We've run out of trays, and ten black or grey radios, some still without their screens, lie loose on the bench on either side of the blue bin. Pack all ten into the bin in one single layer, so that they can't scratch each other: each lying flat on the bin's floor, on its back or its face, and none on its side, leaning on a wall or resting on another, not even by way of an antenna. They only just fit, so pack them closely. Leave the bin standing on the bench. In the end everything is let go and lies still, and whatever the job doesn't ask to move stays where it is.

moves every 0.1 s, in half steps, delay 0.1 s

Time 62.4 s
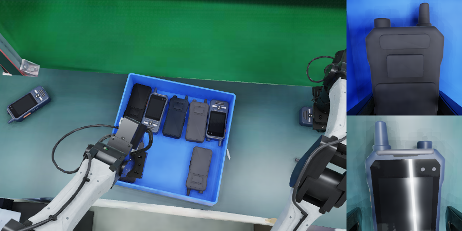C571 R607734331521598495489498401079 L472732298504598520598500481053

hold
R502498500502500500460 L502502500
R502498500502500500460 L502508500
R502496502502500500480 L500514500
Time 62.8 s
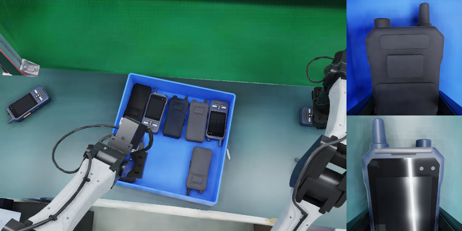C571 R607735330520598495489497401054 L473732298504598520598500480054

R502496502502500500484 L498518496
R502484502502500500484 L496516492496500502504
R502470502502500500484 L496514492
R500418504 L496512492496500500514
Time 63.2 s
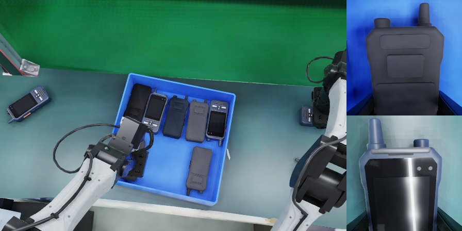C571 R606734329519598493489495401054 L473733299504598521598500480056

R498364506506498498490 L496510492496500500510
R472330511514484493490 L496478490496500502505
R442324505516472491490 L492448490
R387360483514452493490 L494390500
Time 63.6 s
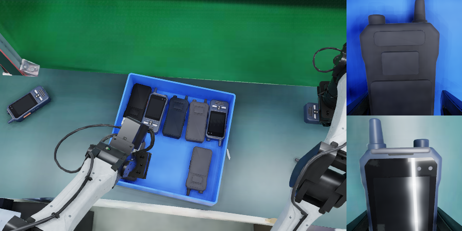C571 R599716326517598490498490400054 L473730295503599514598500479064

R355378479520438493490 L499342516510498498500
R334410458518428495490 L484348537516504495500
R330442450514426497490 L462384544516508495500
R331464446508426498490 L410440554508520498515
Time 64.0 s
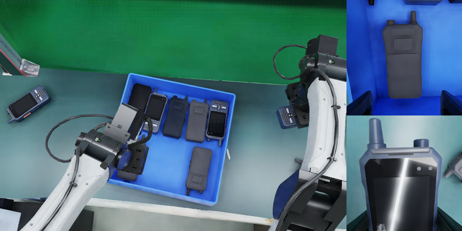C571 R575706321519598502530496405054 L471711300504598519598500478064

R331472446506428500490 L377468564504534498515
R334470450510428500490 L355484573502546500509
R334468450512430501490 L353494575500558500500
R334478450512430501490 L353496577500564498500
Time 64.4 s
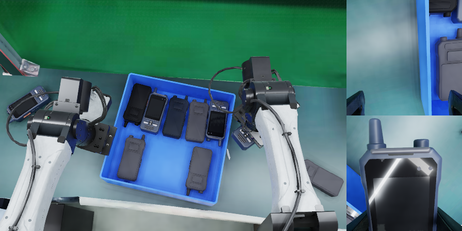C571 R545706311516598508567495426054 L446708312506598519595501468079

R334492450510432504490 L353494579502566496500
R331530446508432506490 L350496581506564494500
R331560444506434508490 L345500579508562492500
R355562445502442508490 L345524575510556492500
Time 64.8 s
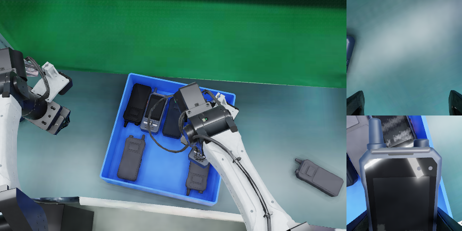C571 R516713302510598516591498458054 L419708325512598515584498446079

R380554451500452508490 L347548571512552491500
R429534475500472504490 L390550551508546492500
R465518488502486502490 L430540535506538494500
R492500502506496498490 L479524525506530500500
